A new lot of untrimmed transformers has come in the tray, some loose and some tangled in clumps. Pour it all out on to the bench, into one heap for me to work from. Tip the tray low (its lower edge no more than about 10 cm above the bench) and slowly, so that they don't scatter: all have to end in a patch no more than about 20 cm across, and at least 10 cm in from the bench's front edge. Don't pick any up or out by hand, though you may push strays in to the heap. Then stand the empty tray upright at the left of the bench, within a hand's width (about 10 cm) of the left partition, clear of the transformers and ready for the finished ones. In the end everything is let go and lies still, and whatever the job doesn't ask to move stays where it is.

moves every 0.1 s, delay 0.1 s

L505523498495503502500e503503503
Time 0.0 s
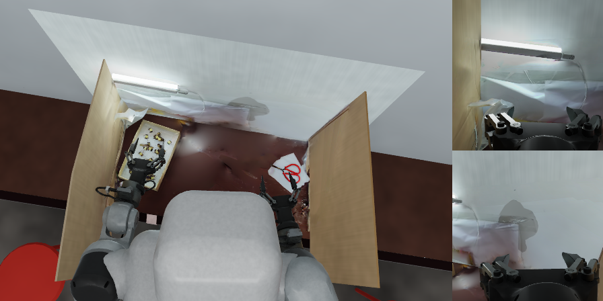C572 R546788325490525596599497511090e579733171 L442790355518525595598497482090e416771198

L515576491484510507500e510510509
L521616479474514508500e515515515
L516599477477510505500e512512513
L506544489490504502500e506506507
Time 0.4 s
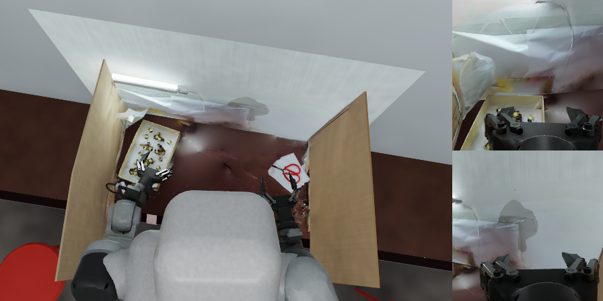C572 R546788325490525596599497511090e579733171 L448820349528548583595501468090e419774200

L502510498
hold
hold
hold
L500503502500500500480
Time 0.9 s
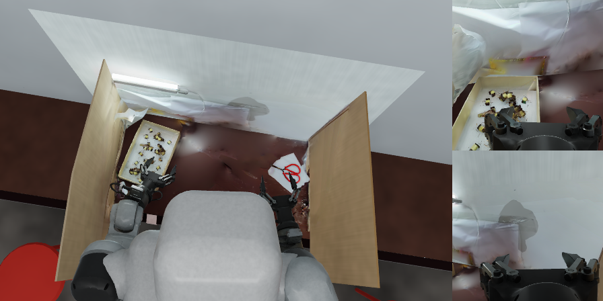C572 R546788325490525596599497511090e579733171 L449827347529553580594500466090e420775202

L501505504500500500480
L502511507500500499467e485503510
L504516510500500499478e481504513
L504523511499501501469
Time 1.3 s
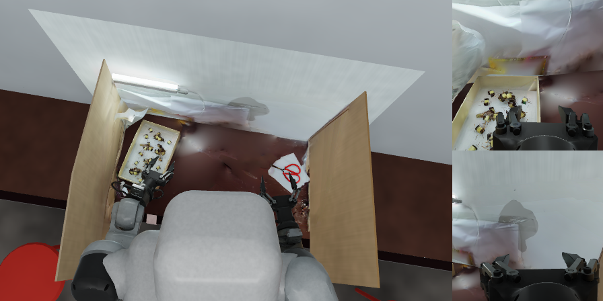C572 R546788325490525596599497511090e579733171 L449831350529553580594500466054e418777205

L506525512499501500479
L503522511500500500481
L503518509500500500490e490504514
L503512506499500500495e486502511
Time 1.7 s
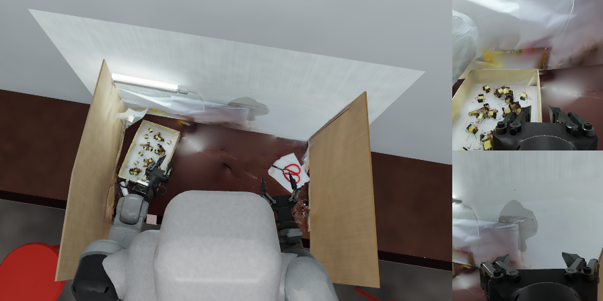C572 R546788325490525596599497511090e579733171 L451839355529553580594500466028e416779211

L502508504
L502504502500500500473
L500502500500500500473
L500501500500500500484
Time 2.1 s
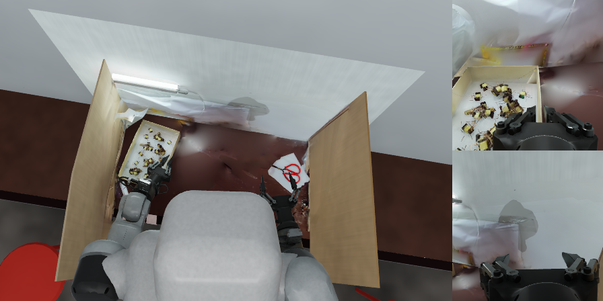C572 R546788325490525596599497511090e579733171 L452841356529553580594500466002e414780213

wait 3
L502498499
L502496499500499500498
L507491497500495500499
L512487495500492500499e507498491
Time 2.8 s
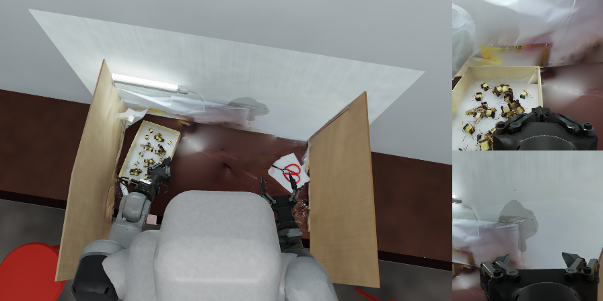C572 R546788325490525596599497511090e579733171 L452841355527554580595500468002e414780212

L514487496501493499499e501497494
L510490498501496499499
L505493499501497500499
L503494500
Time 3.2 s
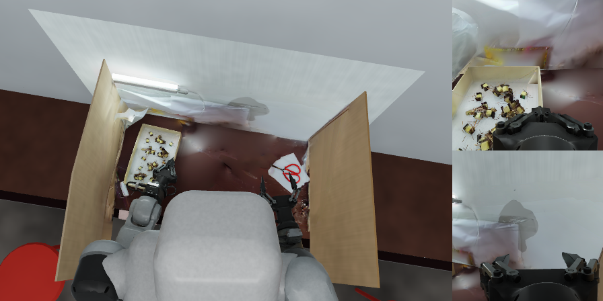C572 R546788325490525596599497511090e579733171 L455838354520554582597500476002e417779210

L502496500e494499501
L500496501e493499502
L500496502
L500495503
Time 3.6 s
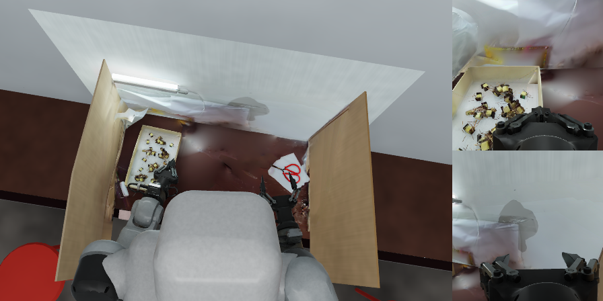C572 R546788325490525596599497511090e579733171 L456838353519554582597500477002e416779210

L500495502
L500496502
L500498501
hold
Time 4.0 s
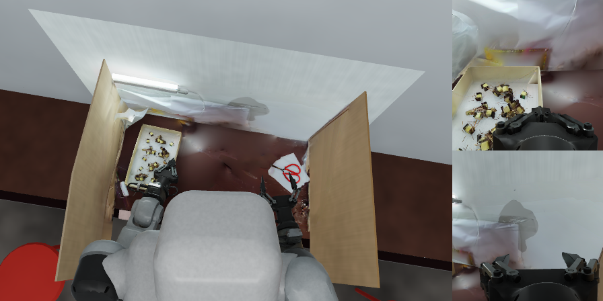C572 R546788325490525596599497511090e579733171 L456837353519553583597500477002e417779210

hold
L502496498498498497499
L505493495497496495499
L507487492495492492499
L508484489493490490498e507498494
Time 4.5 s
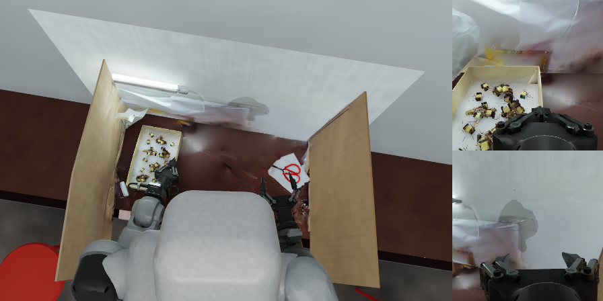C572 R546788325490525596599497511090e579733171 L457835352518555581598495482002e419779209

L507479492495489488499e503498495
L505479493495490488498
L503480493494489486499
L498478496495488486499e516500496
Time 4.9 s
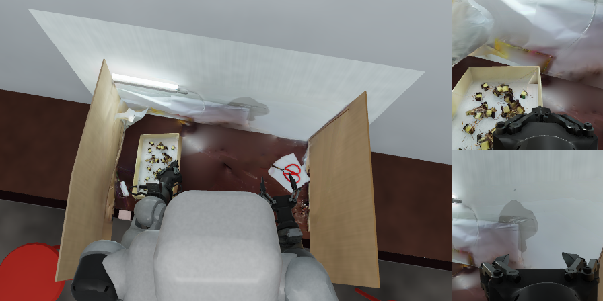C572 R546788325490525596599497511090e579733171 L460826349515560578597474501002e425779206

L498477499496488486498e509501500
L499478501496490486499
L502477505497490485499
L502477506497490485499e521505507
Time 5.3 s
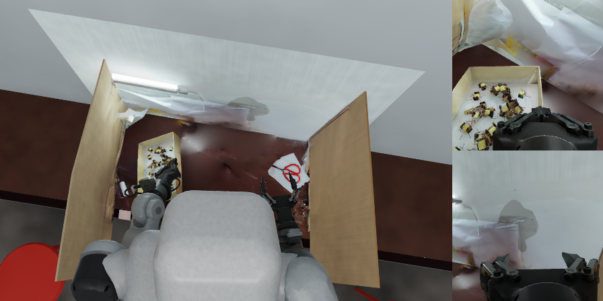C572 R546788325490525596599497511090e579733171 L460817349516563576587455519002e433780206

L507477508497491484498e507507513
L510477510497492484498
L517478513497493483499
L522479513497494483498e500510523
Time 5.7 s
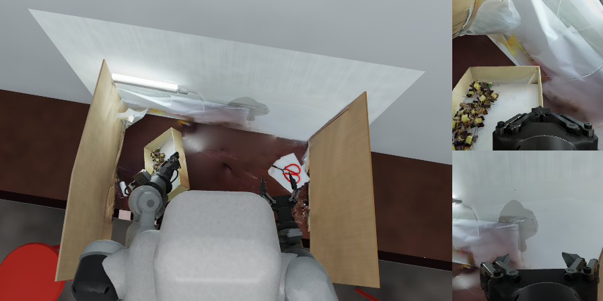C572 R546788325490525596599497511090e579733171 L464810352520563575573439532002e439782211

L527481513496495484499e493511525
L532483512495497484499
L524489508497498489499
L524494505496498491499e495506517
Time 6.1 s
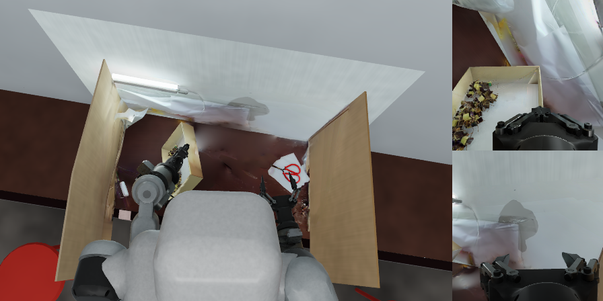C572 R546788325490525596599497511090e579733171 L475801357530562573553426541002e441786221

L532495504493499489499e492507522
L531493505495500490498
L531495503494499491499
L536498500491499490499e496506525
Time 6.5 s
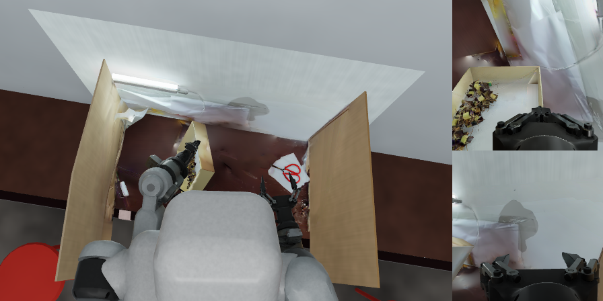C572 R546788325490525596599497511090e579733171 L485799358535564568543424549002e441788228

L537497501492501490498e493505526
L535499500492501492499
L537501499490500492499
L537500498491500492499e496503527
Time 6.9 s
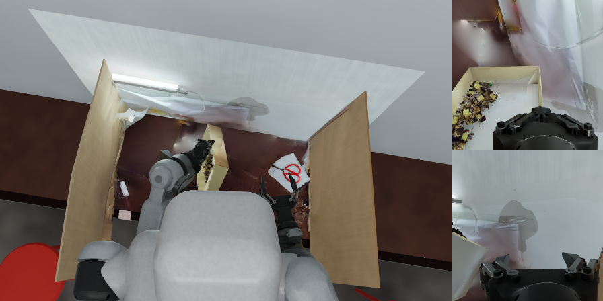C572 R546788325490525596599497511090e579733171 L498798357543568560532427560002e441790237

L535501499490500494499e493502529
L536504498489500494498
L527502499493500495499
L522504499493499497499e495500521
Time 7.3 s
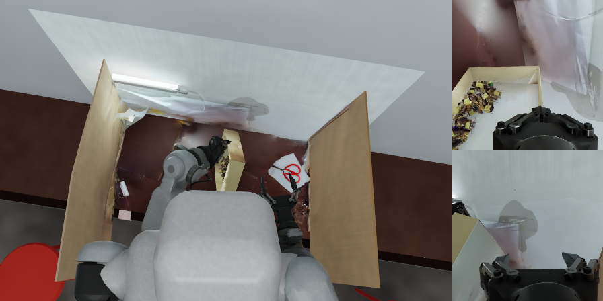C572 R546788325490525596599497511090e579733171 L513798356549571550524434571002e442791249

L523505500491497497499e493499527
L520504502492495498499
L514505503493494499499
L508505504494494498499e494499516
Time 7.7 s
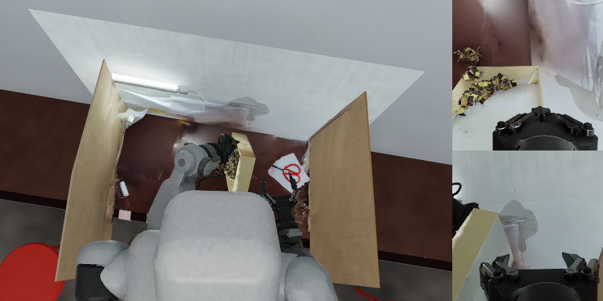C572 R546788325490525596599497511090e579733171 L520799357548575545515442580002e441791256

L502505505496493499498e489499514
L496506505497493499499
L496505504498494498499
L492505505499493497499e483500502
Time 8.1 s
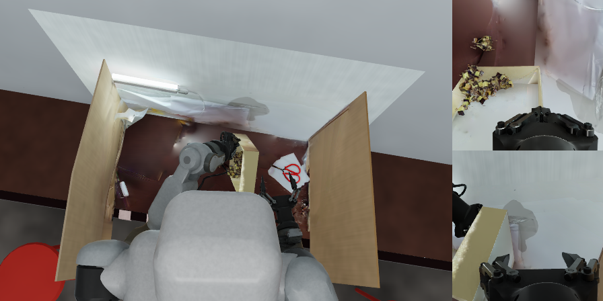C572 R546788325490525596599497511090e579733171 L519800359545577546507446584002e439790260

L490505504499493496499e475499503
L487504503500494496498
L488501502501495494498
L485503501501493492498e480500484
